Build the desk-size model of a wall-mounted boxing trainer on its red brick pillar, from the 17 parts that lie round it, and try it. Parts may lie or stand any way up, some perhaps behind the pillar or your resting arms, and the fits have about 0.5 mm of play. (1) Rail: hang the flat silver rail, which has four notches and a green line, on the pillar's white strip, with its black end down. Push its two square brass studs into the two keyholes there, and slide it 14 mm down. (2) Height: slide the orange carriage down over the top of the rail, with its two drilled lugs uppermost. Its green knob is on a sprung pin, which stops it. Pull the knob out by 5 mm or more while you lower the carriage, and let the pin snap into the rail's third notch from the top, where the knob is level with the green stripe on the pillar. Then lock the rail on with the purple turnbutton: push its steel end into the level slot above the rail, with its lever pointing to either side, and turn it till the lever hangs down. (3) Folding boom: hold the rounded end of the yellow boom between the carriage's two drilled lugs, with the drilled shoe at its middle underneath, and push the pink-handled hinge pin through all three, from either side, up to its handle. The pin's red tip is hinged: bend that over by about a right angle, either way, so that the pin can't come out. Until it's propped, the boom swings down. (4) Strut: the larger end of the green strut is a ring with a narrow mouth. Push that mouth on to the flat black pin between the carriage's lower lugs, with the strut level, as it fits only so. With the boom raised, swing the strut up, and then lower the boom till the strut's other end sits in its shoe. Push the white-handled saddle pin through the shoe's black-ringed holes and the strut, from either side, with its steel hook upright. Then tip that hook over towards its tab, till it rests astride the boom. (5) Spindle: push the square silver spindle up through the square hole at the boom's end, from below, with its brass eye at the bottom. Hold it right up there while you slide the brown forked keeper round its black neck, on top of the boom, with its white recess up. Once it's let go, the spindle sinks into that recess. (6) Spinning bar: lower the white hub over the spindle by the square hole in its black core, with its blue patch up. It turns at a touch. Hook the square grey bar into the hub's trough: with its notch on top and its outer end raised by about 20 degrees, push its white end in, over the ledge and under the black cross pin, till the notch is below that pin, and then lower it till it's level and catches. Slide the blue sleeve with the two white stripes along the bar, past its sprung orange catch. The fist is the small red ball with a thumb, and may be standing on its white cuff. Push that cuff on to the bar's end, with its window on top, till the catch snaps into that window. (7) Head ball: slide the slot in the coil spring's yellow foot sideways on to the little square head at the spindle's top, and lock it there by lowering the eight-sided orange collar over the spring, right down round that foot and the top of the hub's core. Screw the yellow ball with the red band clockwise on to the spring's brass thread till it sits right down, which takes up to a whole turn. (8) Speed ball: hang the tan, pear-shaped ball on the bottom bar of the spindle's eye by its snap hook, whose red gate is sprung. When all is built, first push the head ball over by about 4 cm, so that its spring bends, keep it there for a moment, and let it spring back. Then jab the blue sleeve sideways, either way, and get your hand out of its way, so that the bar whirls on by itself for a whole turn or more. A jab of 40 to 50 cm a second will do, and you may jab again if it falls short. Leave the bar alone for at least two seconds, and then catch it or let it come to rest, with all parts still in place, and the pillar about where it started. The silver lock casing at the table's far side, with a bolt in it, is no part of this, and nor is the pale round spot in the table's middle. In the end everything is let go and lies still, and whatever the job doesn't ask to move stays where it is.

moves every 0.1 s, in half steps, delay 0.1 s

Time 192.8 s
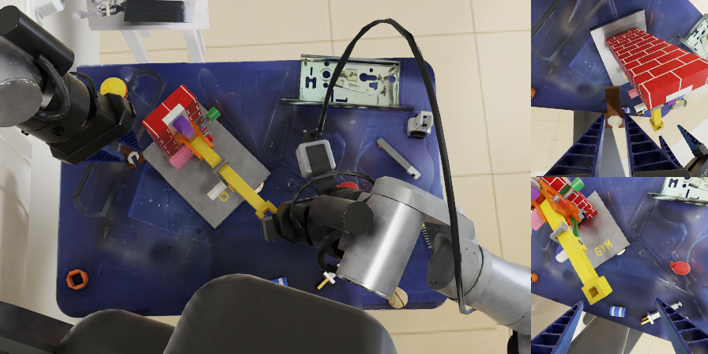C579 R512746282468591526594526522092e589693237 L454734302534594492583474549026e381670267

R523504491489510498500 L529474481496492493490e502512498
R518506490490512500500 L532476478494492491490
R525510484485516499500 L544468469490484490490
R528512479482518500500 L556464465491484488490
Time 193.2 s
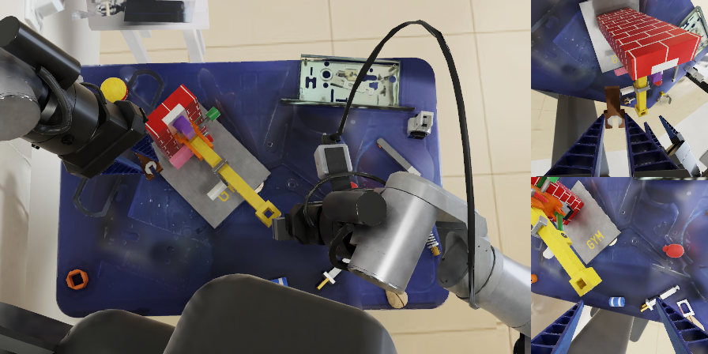C579 R517747279471593520596528510092e590692235 L462728297541591491576472559026e381671266

R516506490490512500500 L534478480496492493490
R518508490490512500500 L533482476494492491490
R523512483484516500500 L550478466489484488490
R527514482481518498500e513486495 L555478463489486488490
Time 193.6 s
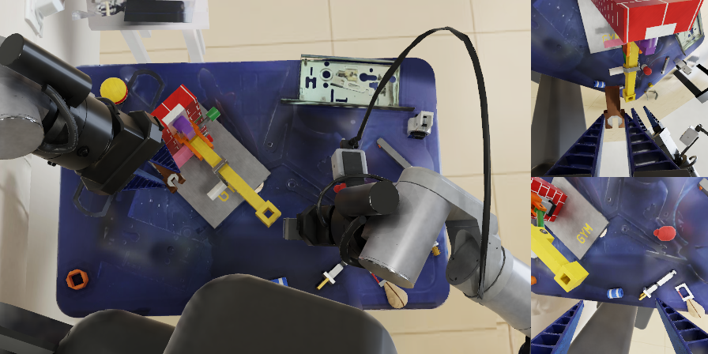C579 R521749276472595514596528498092e592692233 L470723291548587490567471568026e381672266

R524514480482520500500e516484496 L555486463487486489490
R526516480482520500500 L559490460487484487490
R522516481482516500500 L553494461487486489490
R522520481479520499500 L526498478492494494490e510524498
